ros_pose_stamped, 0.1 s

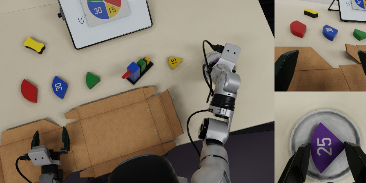R 350 -369 26, 45 -41 -79, -65 -76 2, 49. L 280 225 55, 98 -16 -14, -14 -98 14, 82. Camera 63 10 929, 29 -8 -95, -27 -96 0
right_pose: {position: {x: 0.3501, y: -0.3689, z: 0.0263}, orientation: {x: 0.889, y: -0.325, z: 0.299, w: 0.119}}
right_gripper: {position: 0.0491}
left_pose: {position: {x: 0.2801, y: 0.2253, z: 0.0551}, orientation: {x: 0.754, y: -0.009, z: 0.650, w: 0.099}}
left_gripper: {position: 0.0818}

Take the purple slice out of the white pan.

right_pose: {position: {x: 0.3239, y: -0.4109, z: 0.0439}, orientation: {x: 0.884, y: -0.322, z: 0.318, w: 0.120}}
right_gripper: {position: 0.0379}
